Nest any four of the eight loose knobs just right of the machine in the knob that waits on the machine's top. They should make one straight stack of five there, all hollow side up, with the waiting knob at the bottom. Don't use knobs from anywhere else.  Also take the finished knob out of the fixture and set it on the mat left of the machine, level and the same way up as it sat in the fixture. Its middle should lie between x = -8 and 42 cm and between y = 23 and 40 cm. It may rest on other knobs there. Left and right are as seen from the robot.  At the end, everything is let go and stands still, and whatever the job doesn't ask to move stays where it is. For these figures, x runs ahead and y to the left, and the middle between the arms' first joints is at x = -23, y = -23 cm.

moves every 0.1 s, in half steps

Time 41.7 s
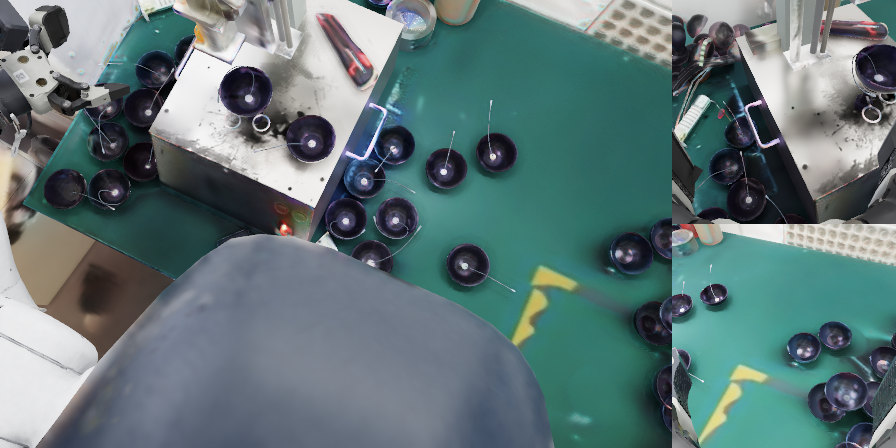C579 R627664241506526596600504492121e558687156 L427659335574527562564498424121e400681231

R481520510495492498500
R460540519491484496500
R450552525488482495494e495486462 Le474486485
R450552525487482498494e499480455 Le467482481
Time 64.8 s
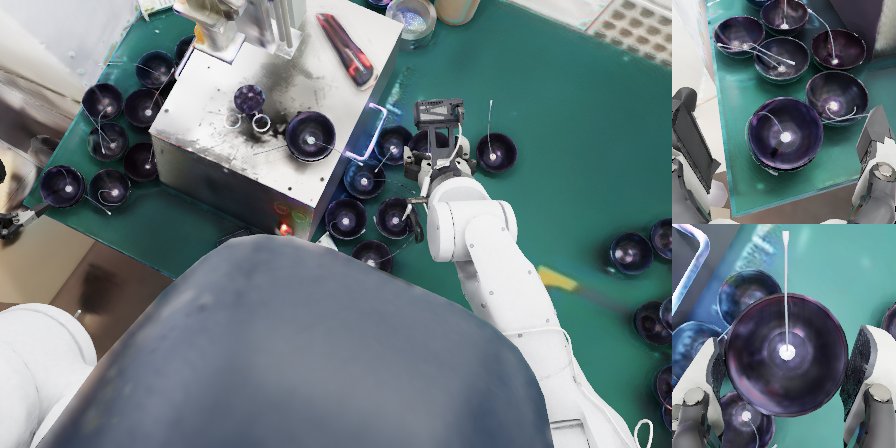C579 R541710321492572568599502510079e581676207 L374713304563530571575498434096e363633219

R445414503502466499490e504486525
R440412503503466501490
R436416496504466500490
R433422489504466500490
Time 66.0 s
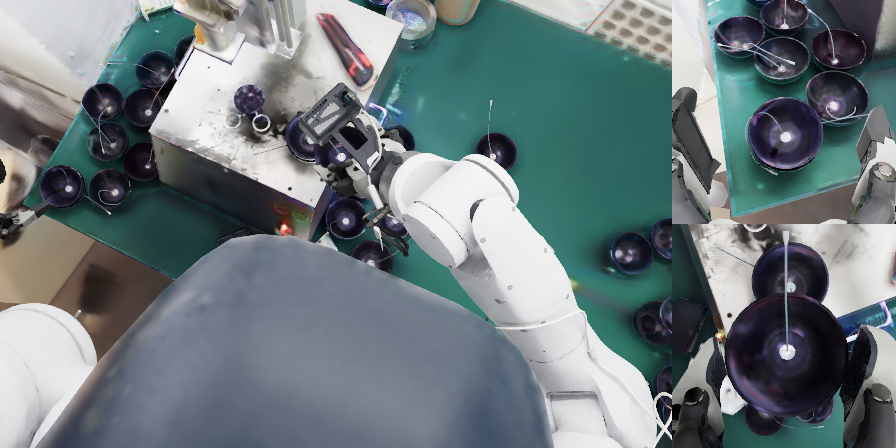C579 R502675308451572550572502569079e580666222 L374713304563530571575498434096e363633219

hold
hold
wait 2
R489504513
R477508524
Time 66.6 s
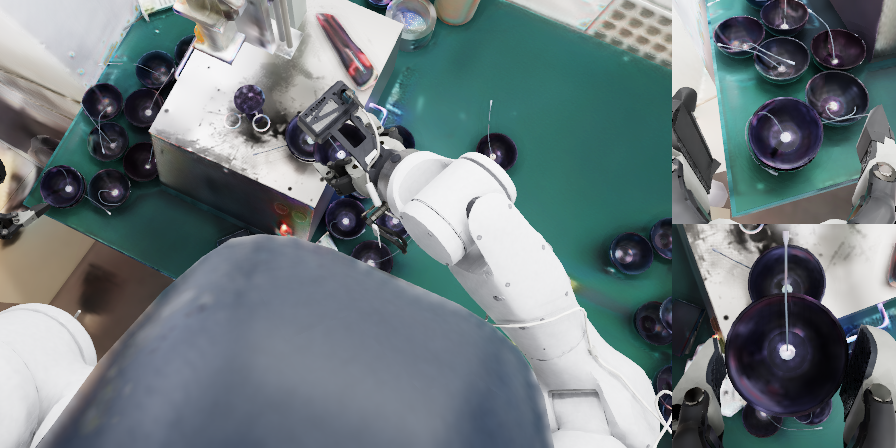C579 R502676309451572550573501569079e580665223 L374713304563530571575498434096e363633219

R461514537496498502490
R449516545e466482543
R456512540496500502490e473482538
R471524527
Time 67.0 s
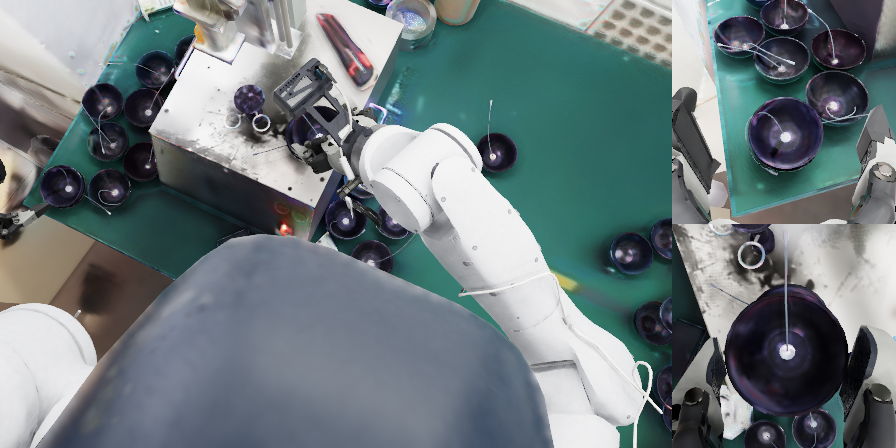C579 R494679317450572549572504569079e575663230 L374713304563530571575498434096e363633219

R479532520
R484536513
R484530509
R488526507499498503490
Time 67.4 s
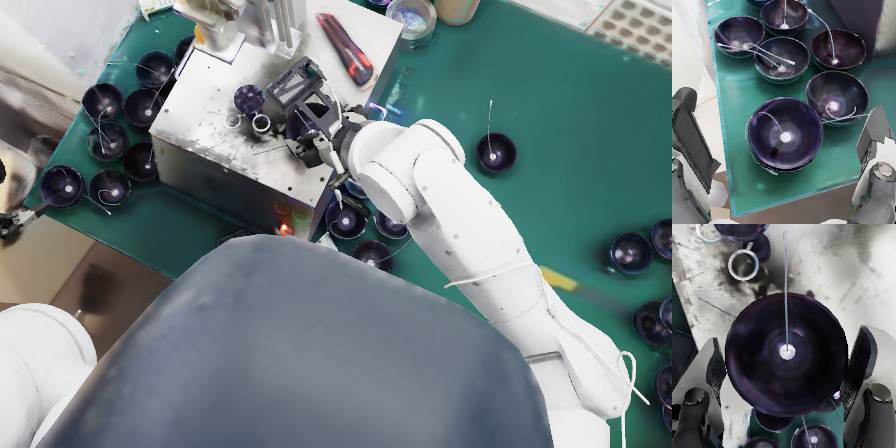C579 R491684320450572549572504569079e572663231 L374713304563530571575498434096e363633219

R490522503
R496520500
R497516499
R497516499
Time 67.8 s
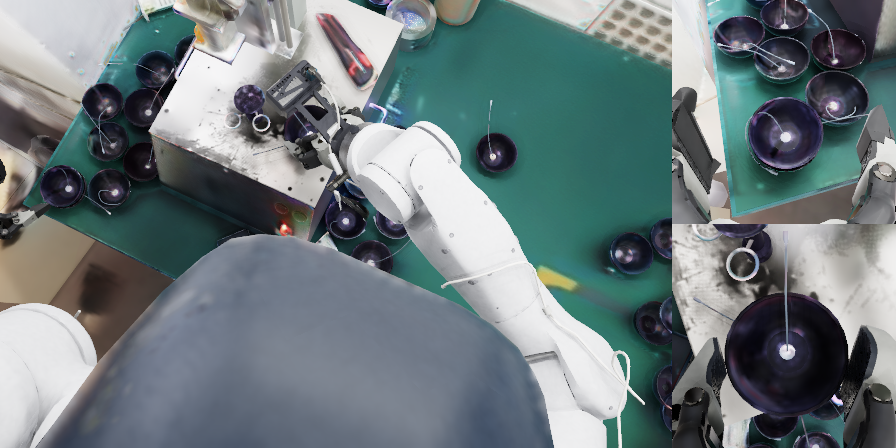C579 R491688320449571548572504569079e571665230 L374713304563530571575498434096e363633219

R499516498
R499518498
R500512500497500499519
R502506499497502499519
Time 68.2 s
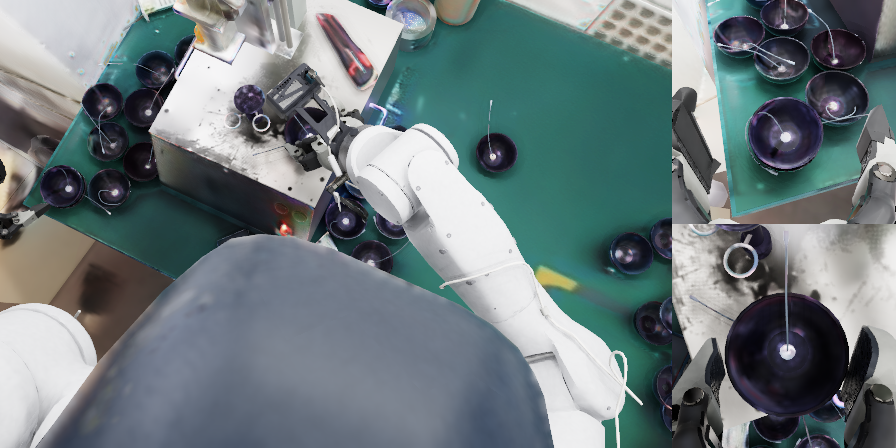C579 R491690320449572548572505569087e571665230 L374713304563530571575498434096e363633219

R500502500500500500516
hold
hold
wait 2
R517498482
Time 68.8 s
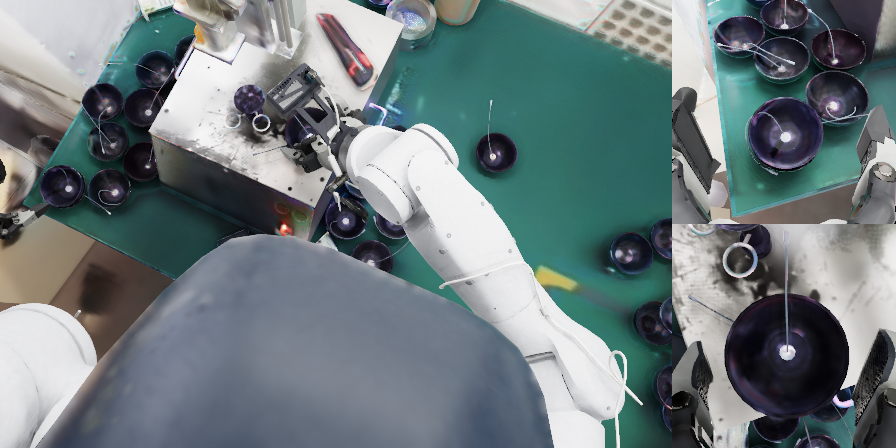C579 R491689320449571548572505569097e572665229 L374713304563530571575498434096e363633219

R536494465
R547504452499506498500
R548514447499508498500
R544520442498506501500
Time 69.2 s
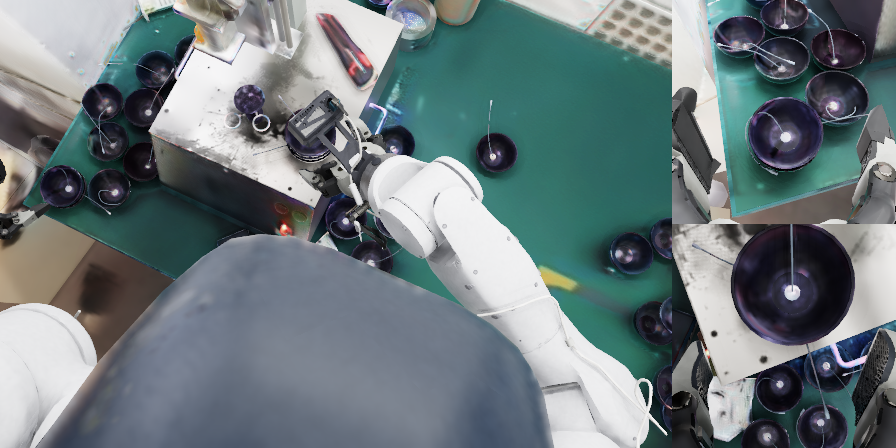C579 R499690310451572549574504567097e579668220 L374713304563530571575498434096e363633219

R541532446500512500500
R533542448499516498500
R526548443497514499500e513530432
R524548444500514500500e511528428
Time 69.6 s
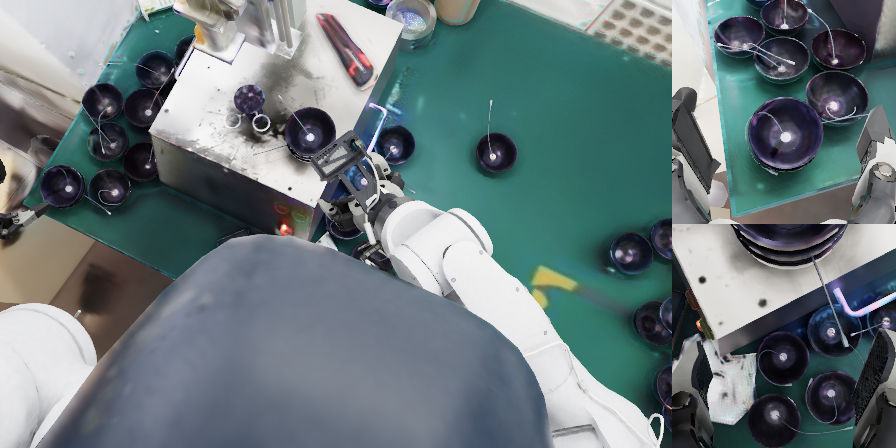C579 R506697300457572555581503559097e584672207 L374713304563530571575498434096e363633219

R523548442500516500500
R525550441499514498500
R523550442497514499500
R526550443497514499500
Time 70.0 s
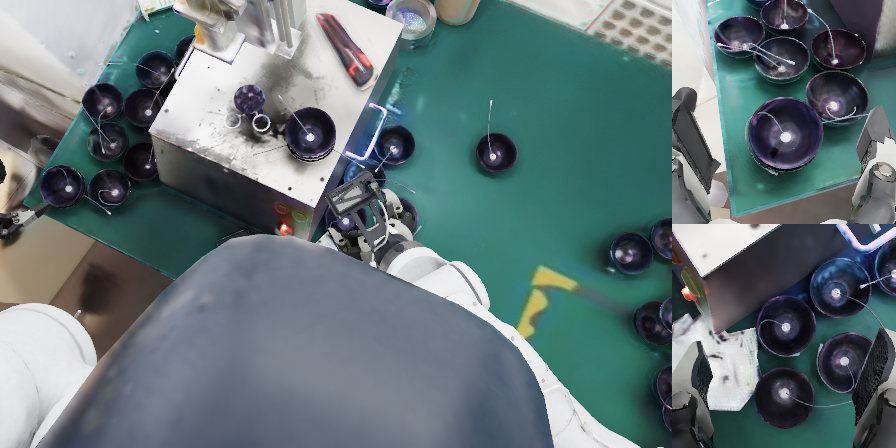C579 R510705291463571559586502551097e587675195 L374713304563530571575498434096e363633219

R523550442499514498500
R525550441497514499500
R522548443498512501500
R522540452499512498500e502500440
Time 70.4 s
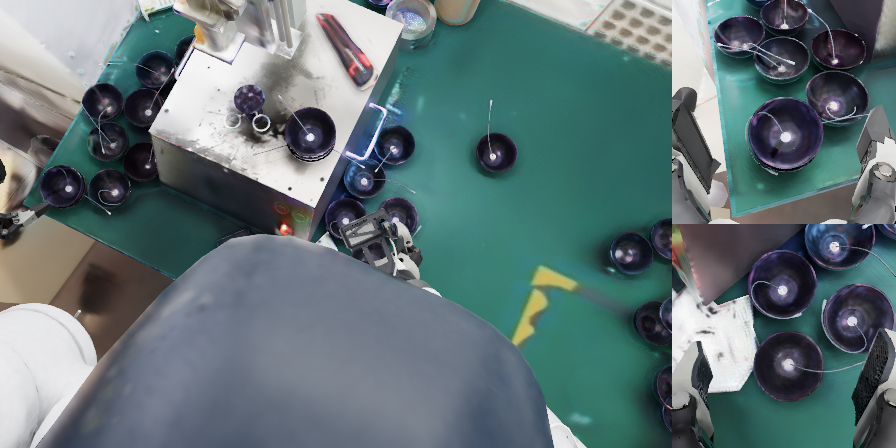C579 R516715280471571564591501541097e589675182 L374713304563530571575498434096e363633219

R517534459497510499500e498500454
R511526469498508501500
R512522475500506500500
R508518477498504501500
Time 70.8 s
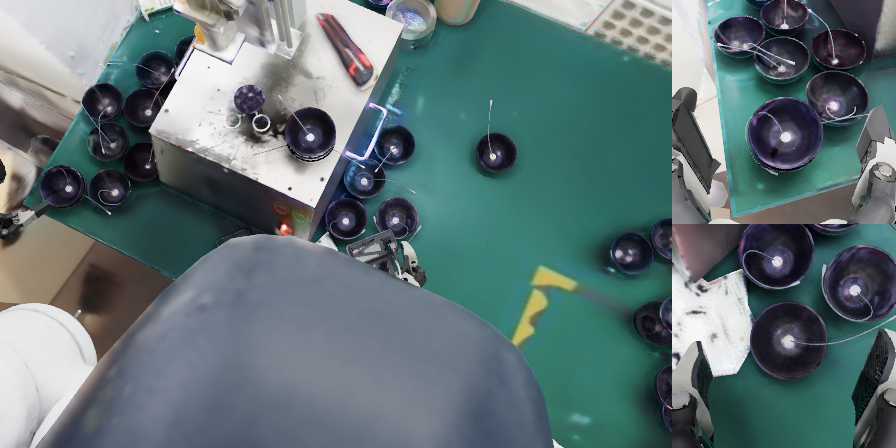C579 R519720274474571565593502536097e589674175 L374713304563530571575498434096e363633219

R506516481497504499500
R504512486
R502510487500502500500
R506508490
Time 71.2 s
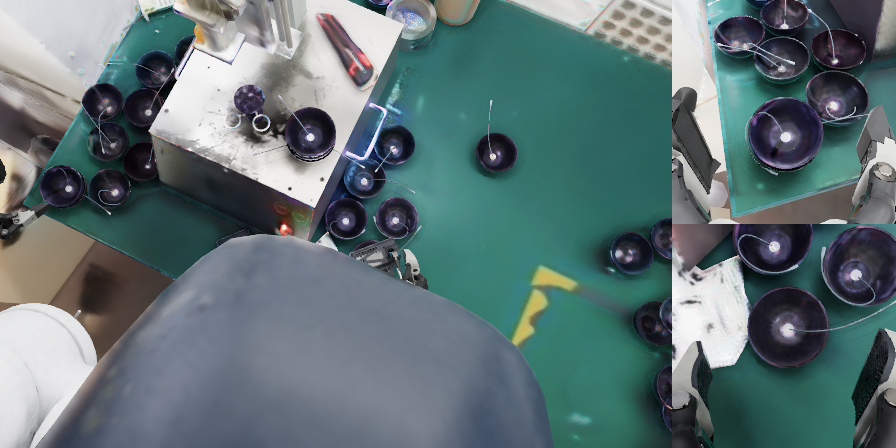C579 R520722272475571565594501534097e590674172 L374713304563530571575498434096e363633219

R505510488500504500500
R505508488
R501508490
R500504496
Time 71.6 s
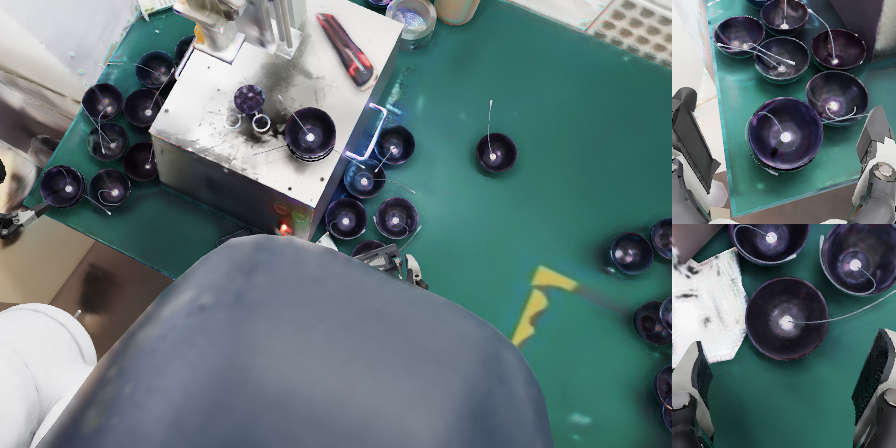C579 R520723270476571566595501532097e590673171 L374713304563530571575498434096e363633219

hold
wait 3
R498512513
R493522524
R489530531
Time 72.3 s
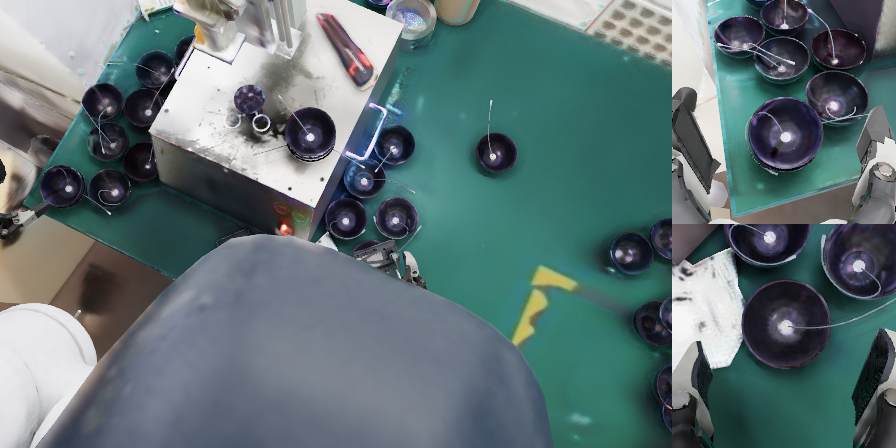C579 R520726272477572566595501532097e588675172 L374713304563530571575498434096e363633219

R490532528
R494530522
R493524517
R494520514
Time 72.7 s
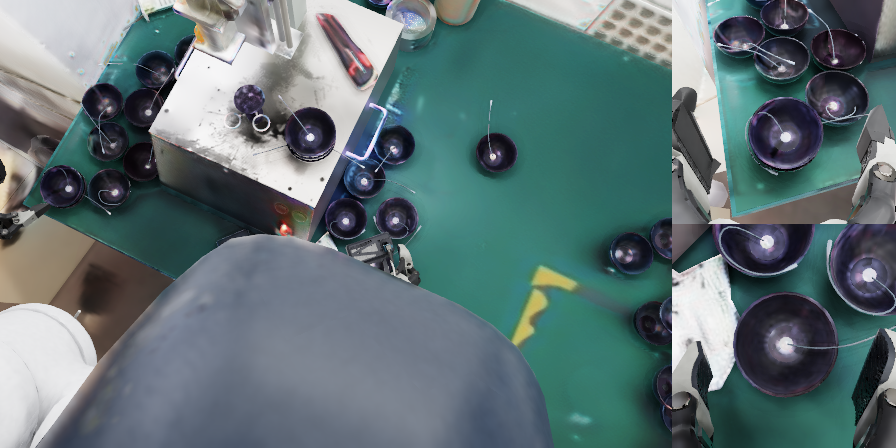C579 R518733276477572566595501532097e585678175 L374713304563530571575498434096e363633219

R497510511
R499508507
R498510505
R497512504
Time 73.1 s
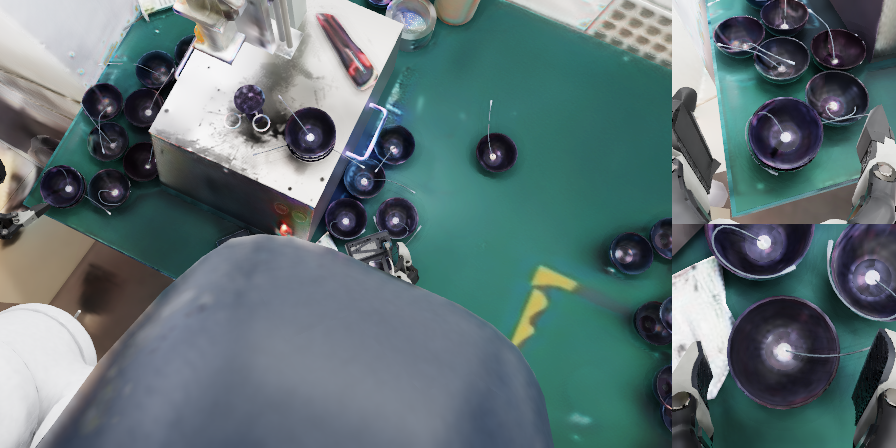C579 R518735278477572566595501532097e584678176 L374713304563530571575498434096e363633219

R496512502
R498512501
R498512501
R498508501498500501460
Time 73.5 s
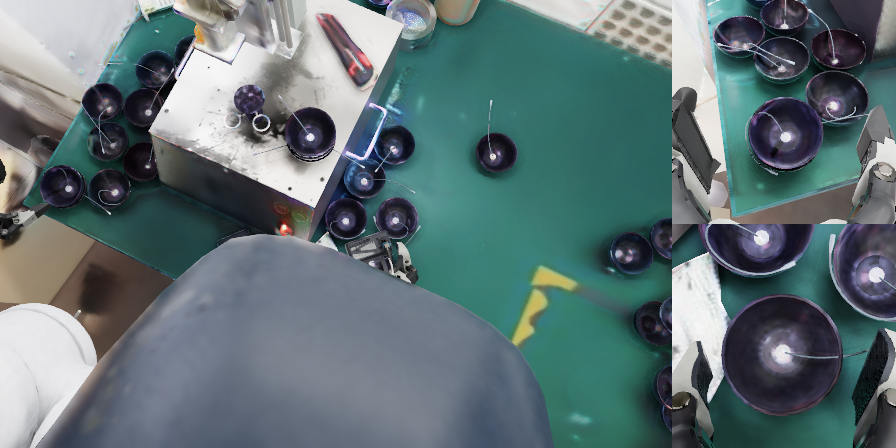C579 R518737278477572566595501532091e584679176 L374713304563530571575498434096e363633219

R496502500498500501460
R498500501500500500460
R498500501500500500460
R498500501500500500460
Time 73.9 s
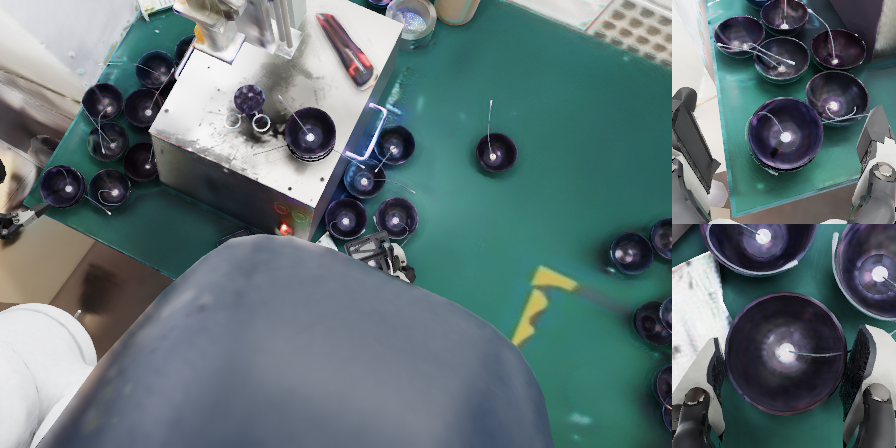C579 R518737278477572566595502532078e584679176 L374713304563530571575498434096e363633219

R498500501500500500460
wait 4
R500476500
R501452502
R497418511503494501490
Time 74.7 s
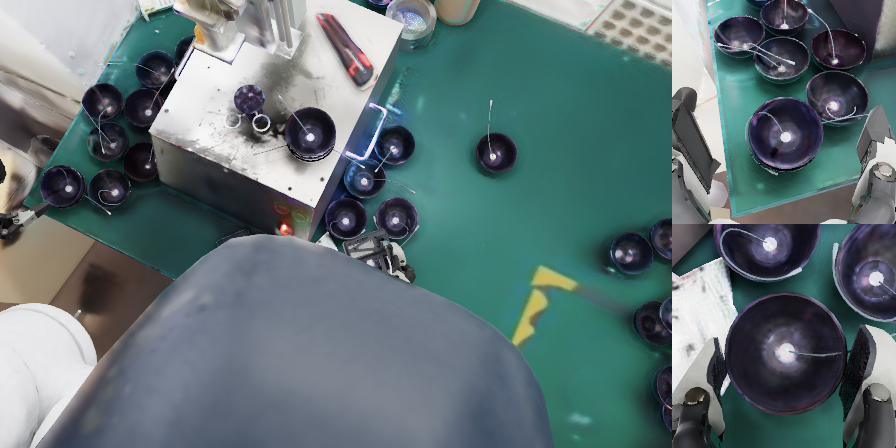C579 R517731277476573564594502533078e585678177 L374713304563530571575498434096e363633219

R495400516503490501490
R492388527504486500490
R489388531504484500490
R487388534504482500490e501498545
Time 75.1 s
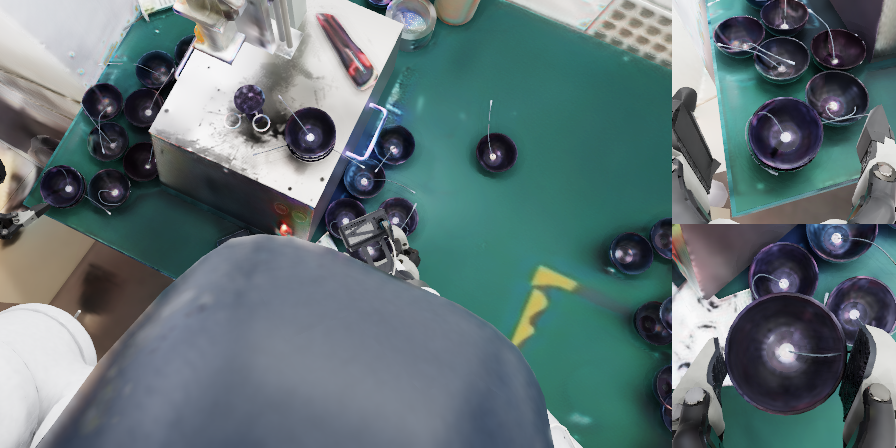C579 R515712281470573561590502543078e588676184 L374713304563530571575498434096e363633219

R484388534504482500490e495500550
R482388535505482502490
R483388536505482502490
R482394551504482500490
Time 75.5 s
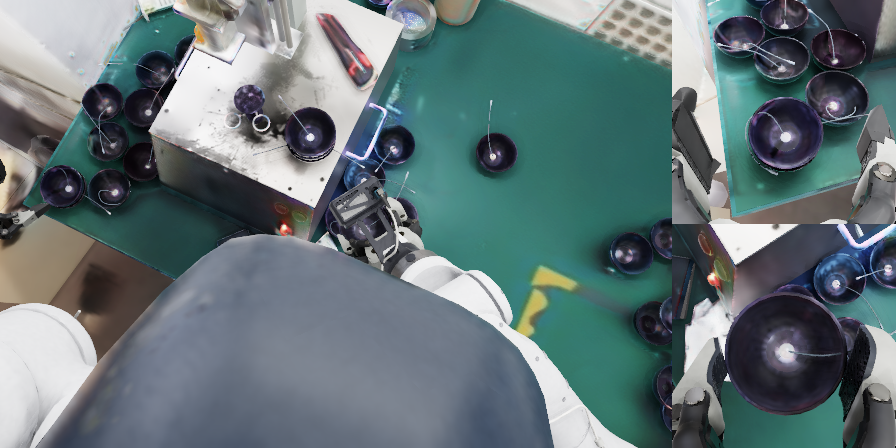C579 R512694285462573557585503553078e587675194 L374713304563530571575498434096e363633219

R475402563504480500490
R471416577505482502490
R469426585505482502490
R472440579503484501490e488446591
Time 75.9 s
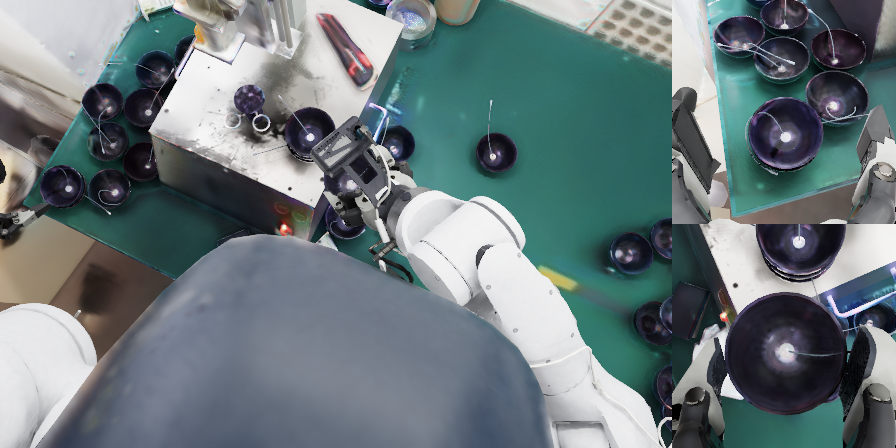C579 R505677300453572551575503566078e583669215 L374713304563530571575498434096e363633219

R475446572503488501490e494440578
R489470542504494498490
R494488514
hold
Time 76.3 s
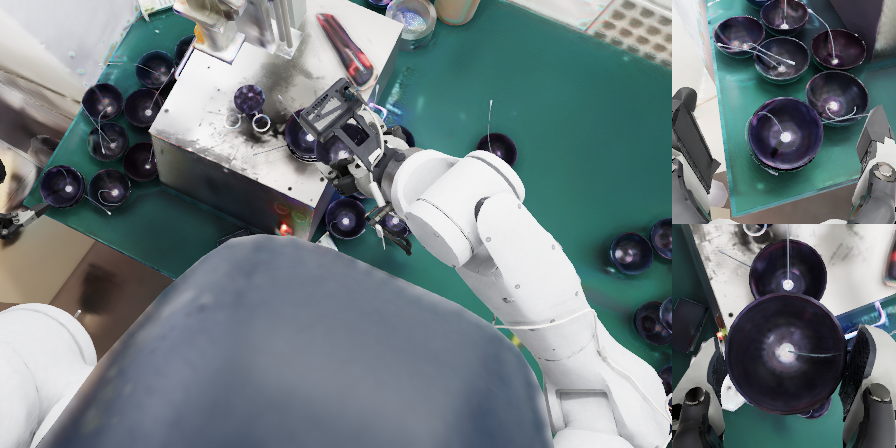C579 R503672307451572550573502569078e582663224 L374713304563530571575498434096e363633219

hold
hold
R489502513
R477506524498500501490
R463512536
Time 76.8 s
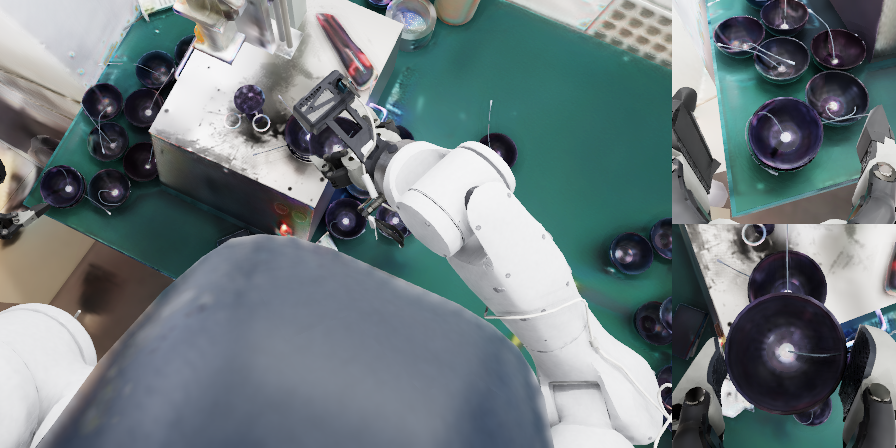C579 R500673311451572550573502569078e580662226 L374713304563530571575498434096e363633219

R452514546496498502490e469478544
R459514538e477476537
R477524528
R483534518
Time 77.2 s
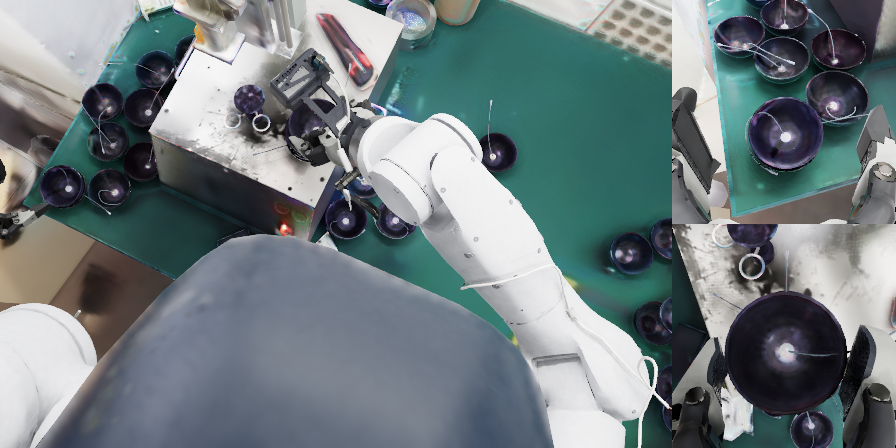C579 R493677318450572548572503569078e575660232 L374713304563530571575498434096e363633219

R485536510
R486530508496500502490
R489524506
R495520503
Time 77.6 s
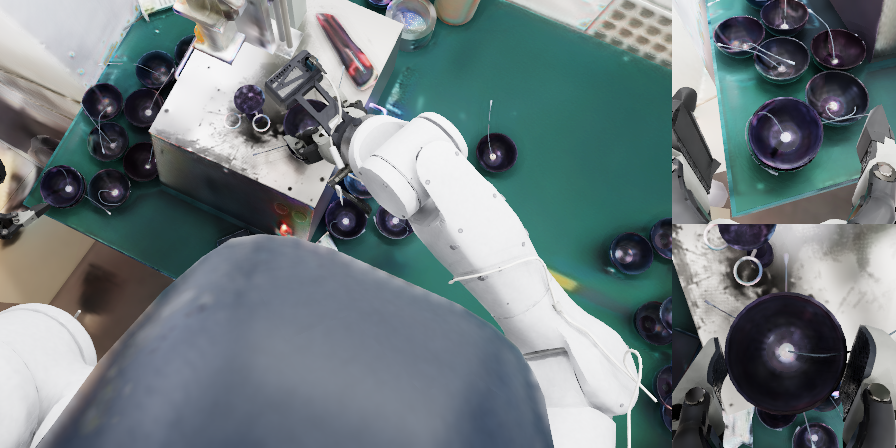C579 R491682320450572548572505569078e573661232 L374713304563530571575498434096e363633219

R497518499
R499518498
R499518498
R502518499
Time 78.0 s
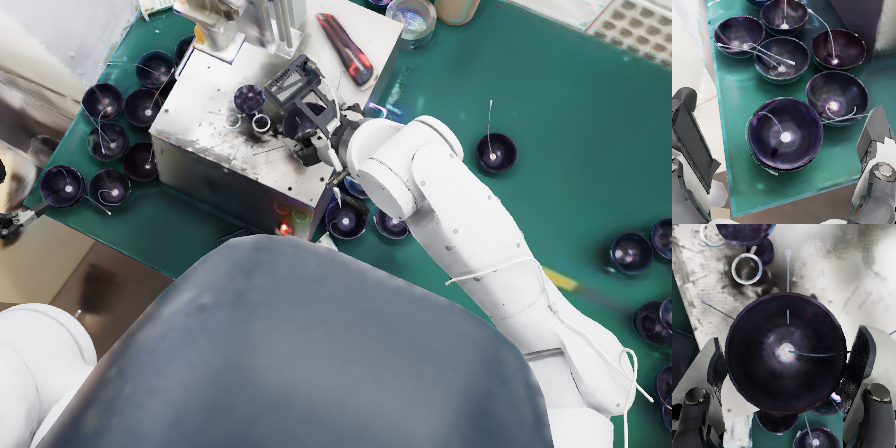C579 R490684320449572548572505569078e572662232 L374713304563530571575498434096e363633219

R502516499
R504510498499502498520
R504504498499500498520
R504504498500500500517
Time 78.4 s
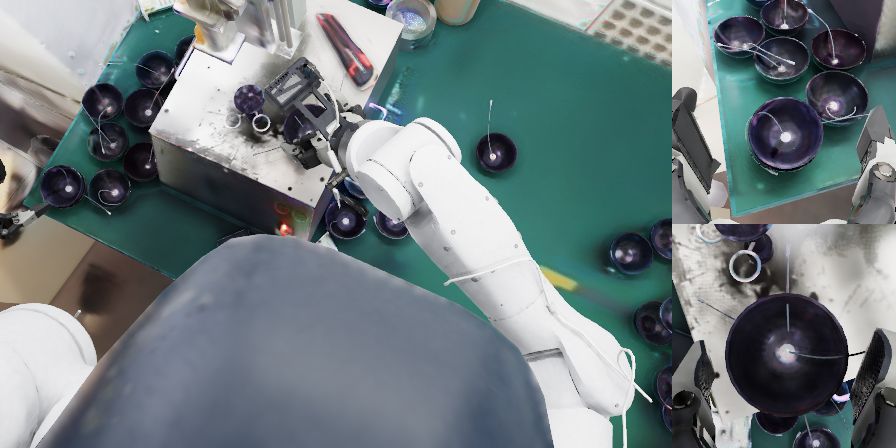C579 R491686320450572548572505569095e572662231 L374713304563530571575498434096e363633219

hold
hold
hold
hold
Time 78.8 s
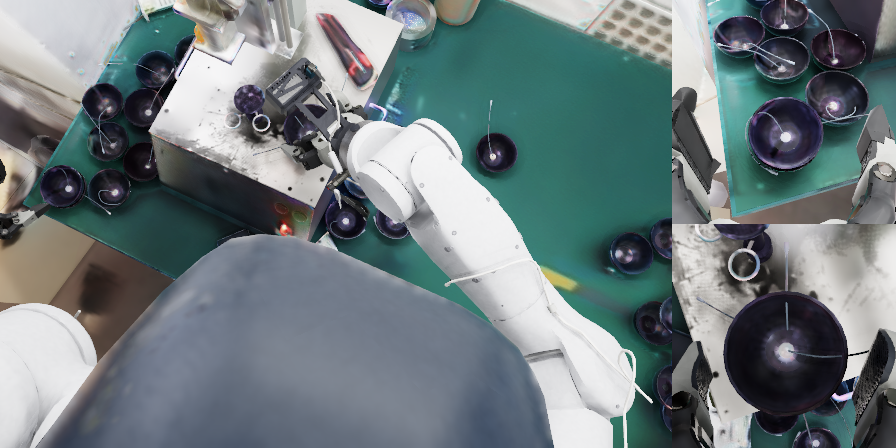C579 R491686320450572548572505569097e573662231 L374713304563530571575498434096e363633219

hold
hold
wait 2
R517496484
R533492469
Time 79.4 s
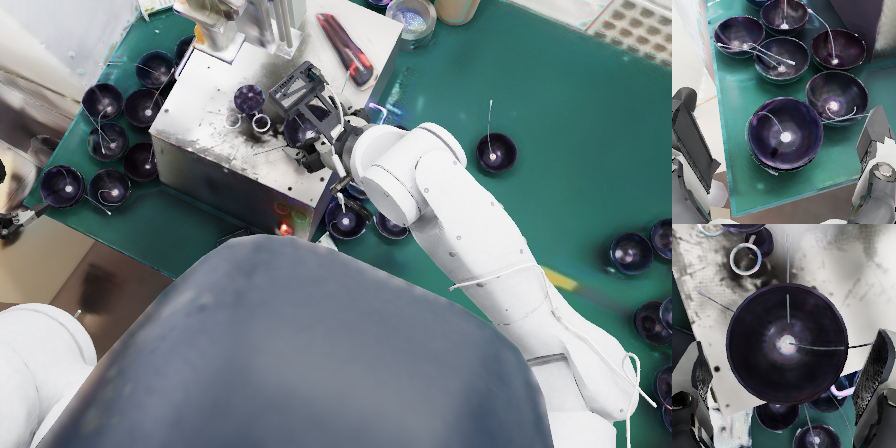C579 R493685318450572548572505569097e575663229 L374713304563530571575498434096e363633219

R549504460
R556516456
R554520457499498498500
R550532466
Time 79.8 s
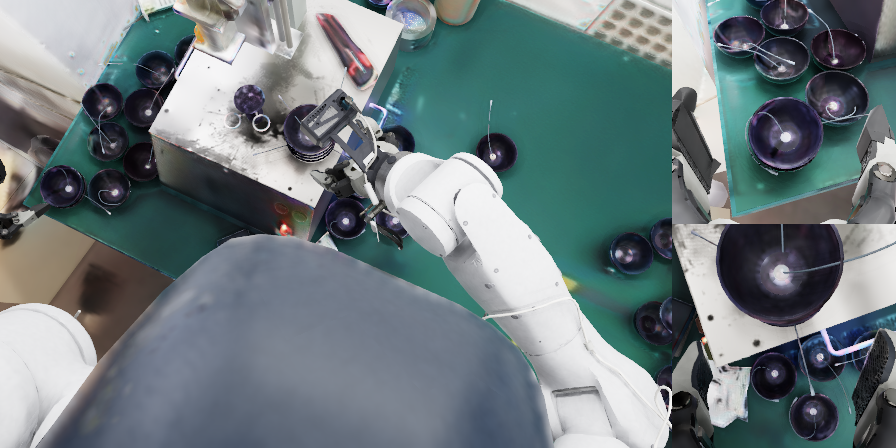C579 R503688310449572548571504570097e583665220 L374713304563530571575498434096e363633219

R547546473500498500500
R547554473
R548554474499498498500e517518448
R548554474501496497500e515516449
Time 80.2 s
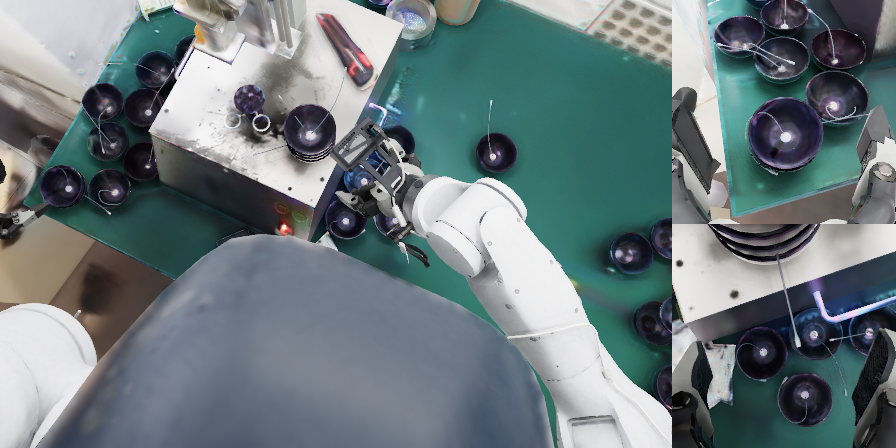C579 R512697305449572547570503571097e588667210 L374713304563530571575498434096e363633219

R543552475
R545552474500498500500
R547554473
R548554474499498498500
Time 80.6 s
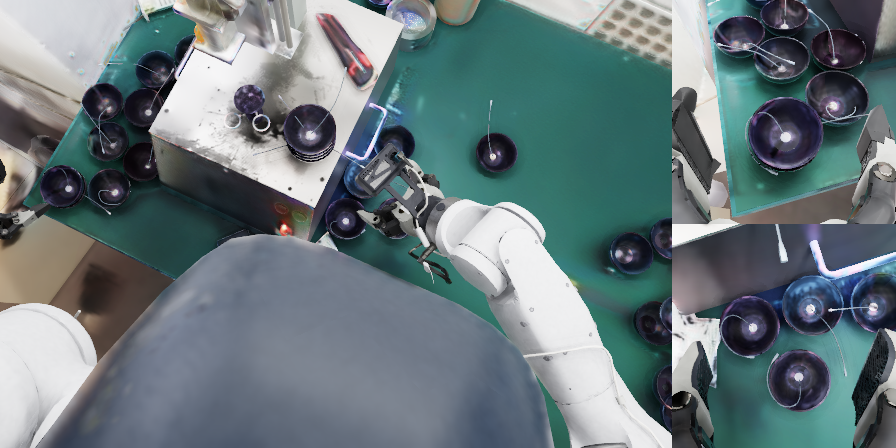C579 R519706301447571547568502573097e591668201 L374713304563530571575498434096e363633219

R548556474
R545552474497498499500
R539548475
R532536483499498498500
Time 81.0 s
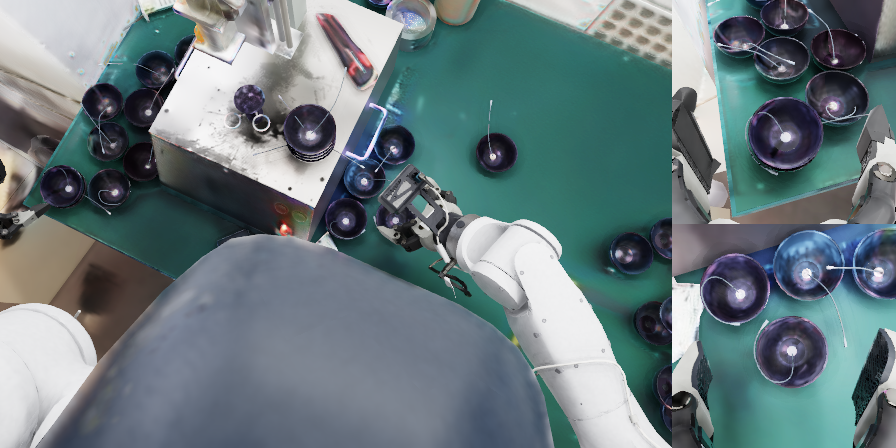C579 R528716296447571546567502574097e594668194 L374713304563530571575498434096e363633219

R524530485
R519526490e498506483
R515522490e497508486
R512516493
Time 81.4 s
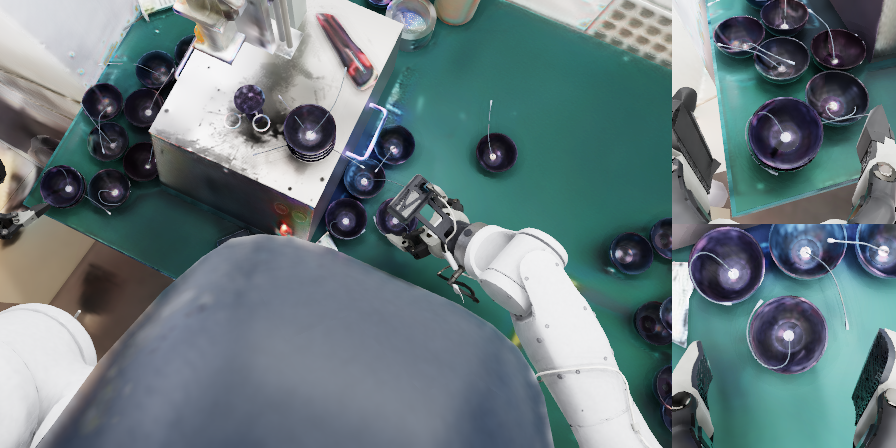C579 R531720294447572546567502575097e595668191 L374713304563530571575498434096e363633219

R511512494
R511512494
R511512494
R511512494
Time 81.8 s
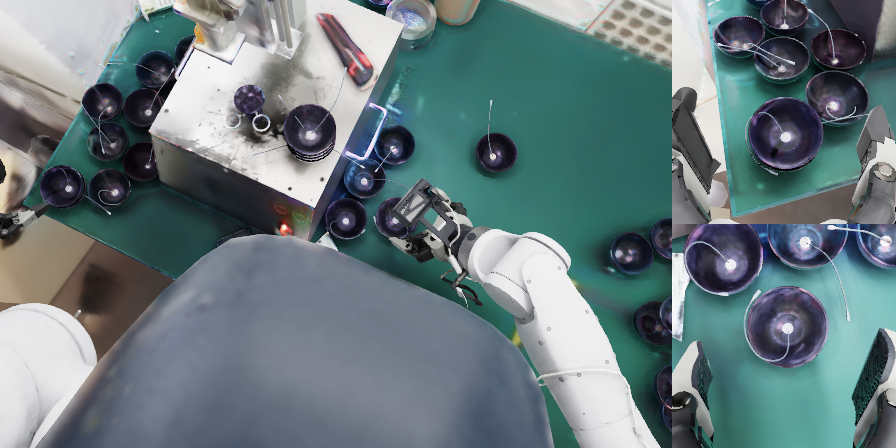C579 R533722293447571546567502575097e595668190 L374713304563530571575498434096e363633219

R511512494500498500500
R507508496
R504506498
hold
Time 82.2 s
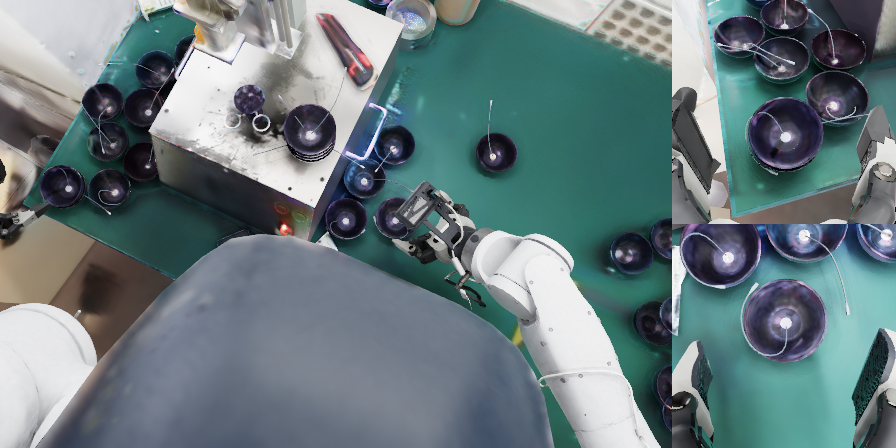C579 R534723292447571545566502575097e595668190 L374713304563530571575498434096e363633219

hold
R490514507
R481524515
R475534516
R476536515
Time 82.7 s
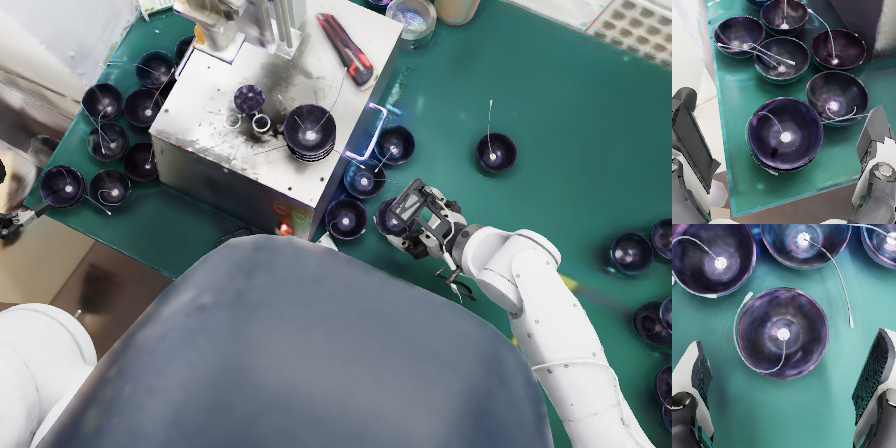C579 R532728295447571546566501575097e593670192 L374713304563530571575498434096e363633219

R481534510
R484526509
R488522507
R490514503
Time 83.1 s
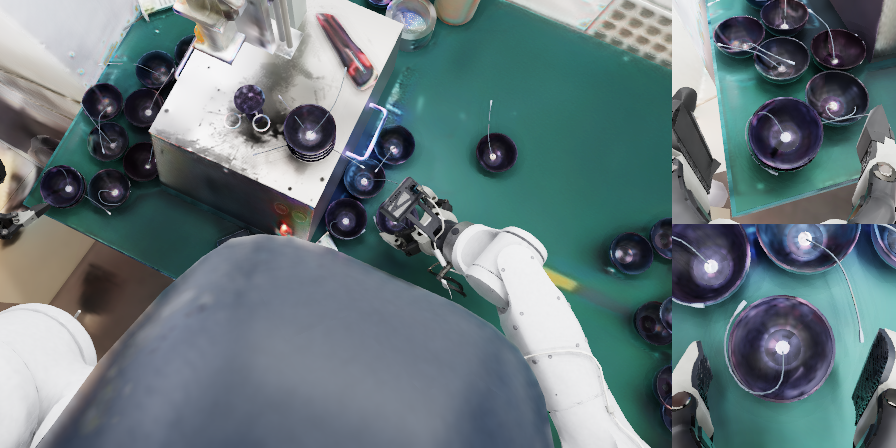C579 R529733297447572546566501575097e590672194 L374713304563530571575498434096e363633219

R493512499
R496512500
R496514500
R496514500
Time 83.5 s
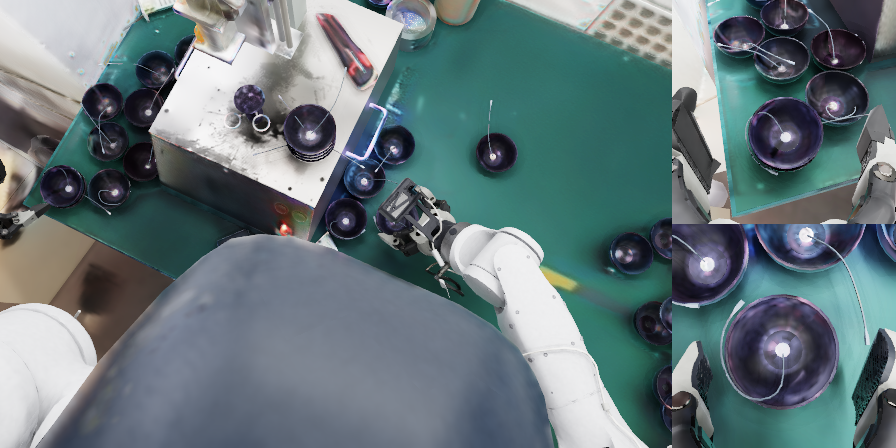C579 R529735297447571546566501575097e589673195 L374713304563530571575498434096e363633219

R495514498
R495512498
R495508498500500500460
R496504500500500500460
